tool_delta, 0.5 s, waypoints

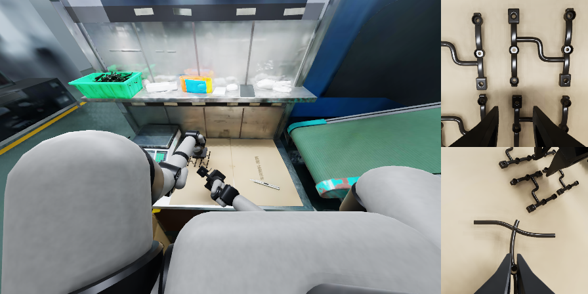R -64 606 373, -39 60 71, 62 -40 68, 5. L -136 626 525, 2 97 25, 99 1 -12, 29. Base. Camera 661, -1 71 71, 100 1 0

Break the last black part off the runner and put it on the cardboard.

R441562457490488527495 L516488441501518499501 B500500500
